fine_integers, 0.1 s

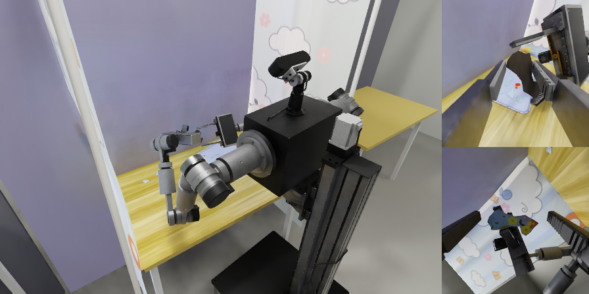R 466 45 242, 39 92 -8, -64 20 -74, 84. L 477 71 264, 37 -86 -35, -88 -45 17, 32. Camera -445 691 940, 63 -53 -56, -65 -76 0
46648,4456,24181,-14040,8871,2492,8387,47677,7052,26352,18716,-9948,11510,3156

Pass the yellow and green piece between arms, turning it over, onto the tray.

46146,5666,25201,-14073,8880,2429,8514,47658,6924,26130,18762,-9917,11461,2795
